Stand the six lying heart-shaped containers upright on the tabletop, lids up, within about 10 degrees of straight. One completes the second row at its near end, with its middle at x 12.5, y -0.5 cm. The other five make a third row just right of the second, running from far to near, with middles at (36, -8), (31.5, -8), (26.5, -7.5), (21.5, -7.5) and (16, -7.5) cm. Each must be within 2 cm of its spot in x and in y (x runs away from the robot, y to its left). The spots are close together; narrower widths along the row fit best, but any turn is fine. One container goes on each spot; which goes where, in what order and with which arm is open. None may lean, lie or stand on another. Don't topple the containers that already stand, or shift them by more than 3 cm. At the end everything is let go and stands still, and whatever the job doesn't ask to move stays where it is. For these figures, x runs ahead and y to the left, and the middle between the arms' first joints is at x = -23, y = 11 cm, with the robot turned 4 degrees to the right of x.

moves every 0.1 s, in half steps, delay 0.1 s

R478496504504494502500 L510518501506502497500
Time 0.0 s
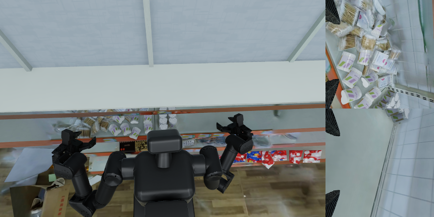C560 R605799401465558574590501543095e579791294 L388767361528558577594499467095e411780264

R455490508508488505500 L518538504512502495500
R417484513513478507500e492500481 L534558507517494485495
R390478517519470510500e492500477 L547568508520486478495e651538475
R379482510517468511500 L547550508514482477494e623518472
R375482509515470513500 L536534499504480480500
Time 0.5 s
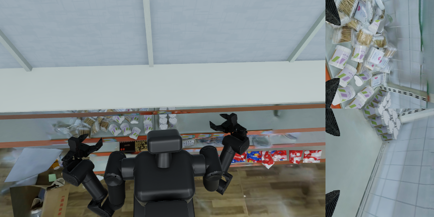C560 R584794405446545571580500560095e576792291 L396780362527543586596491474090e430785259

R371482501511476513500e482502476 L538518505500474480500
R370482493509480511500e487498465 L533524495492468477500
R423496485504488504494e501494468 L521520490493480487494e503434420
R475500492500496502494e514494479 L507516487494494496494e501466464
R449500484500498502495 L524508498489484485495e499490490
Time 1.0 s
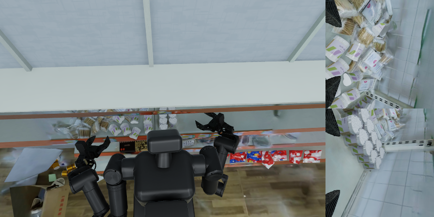C560 R561791404434536566571501570093e573792287 L403782364517540590597479491086e437775243

R396492473502494504500 L539500509486468477500
R420494477500494504500e499492464 L530496503489480487500
R424496473498498504495e510486455 L524498502487488491500
R401502460496502500495 L529496509483484487500e453520530
R380496452498498504493 L531492519483490491494e419484507
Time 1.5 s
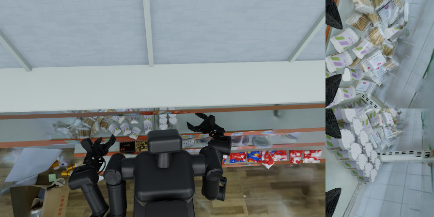C560 R539789399433535566571502571087e572790278 L412783365507550587592463514082e430774244

R428496468498498504494e507486464 L529506509481496490494
R436498473e523484470 L544520506473500490495
R446502475498500500500 L563550519460498495500
R448498476 L582580527450500498500
R477500488e529490492 L584588527462494499500
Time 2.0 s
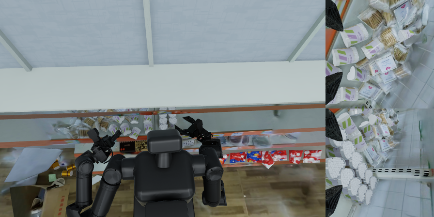C560 R523789392432534565571505570081e571787270 L422791371504572569588465532076e406767250

R490500495e542490500 L566588528478486504500
R502506496 L555562519488488501500
R502504498 L541538514494490498500
Re522494502 L517516507500494498500
Re522496504 L510506501
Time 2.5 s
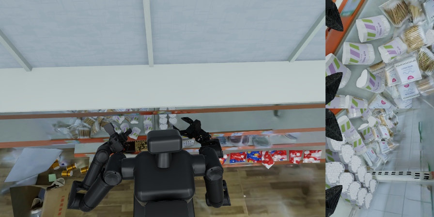C560 R521788392432533565571506571081e575785269 L432804375495579561584470545076e397771264

R502504498 Le494494501
Le492494503
hold
hold
hold
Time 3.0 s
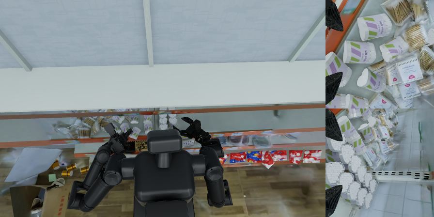C560 R522789392432534565571505571081e578785269 L432805375495579561584470545076e397771265

L499518516500504500500
L497538532498508502500
Re526494504 L495552540
Re534490505 L496556544
R504504500 L499548536
L502538528
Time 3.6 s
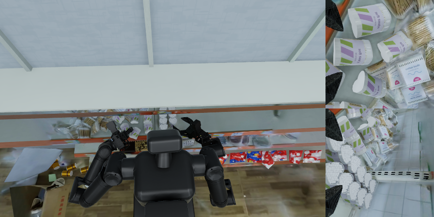C560 R522788391432534565570505571081e582783270 L431816384497580560586471542076e396773270

L502528522
Re526492504 L500524518
Re532490505 L499512512500500498491
R502504498 L500504504500500498491
L500502502500500500467
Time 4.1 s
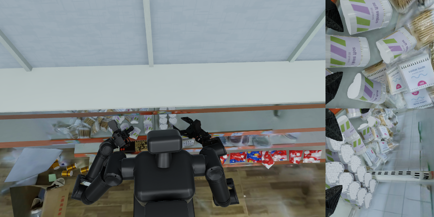C560 R522788392432534565571505571081e586782270 L431821388497579561586471542070e397775274

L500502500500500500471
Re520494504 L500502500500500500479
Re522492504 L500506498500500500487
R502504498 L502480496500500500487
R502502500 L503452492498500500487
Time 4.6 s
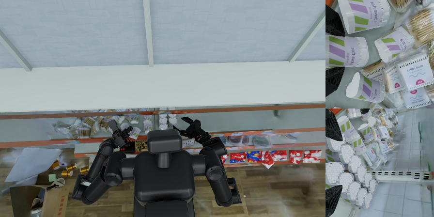C560 R522788392432534565570505571081e588781270 L431820388497580561586471542056e398776273

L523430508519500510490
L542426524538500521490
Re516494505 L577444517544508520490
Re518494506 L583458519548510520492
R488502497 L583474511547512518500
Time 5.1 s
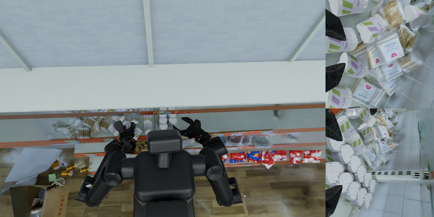C560 R522788392432534565571505571081e589781271 L440802394486553584592475531043e404779269

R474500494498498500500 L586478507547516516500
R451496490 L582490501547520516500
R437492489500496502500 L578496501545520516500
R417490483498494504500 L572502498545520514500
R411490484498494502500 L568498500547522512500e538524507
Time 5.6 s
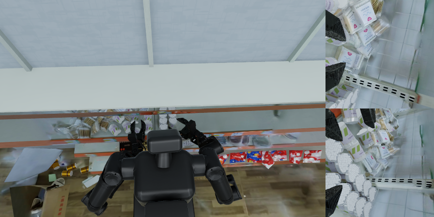C560 R510790389431536563570507571081e588783275 L460794397496506600598481505042e413781263

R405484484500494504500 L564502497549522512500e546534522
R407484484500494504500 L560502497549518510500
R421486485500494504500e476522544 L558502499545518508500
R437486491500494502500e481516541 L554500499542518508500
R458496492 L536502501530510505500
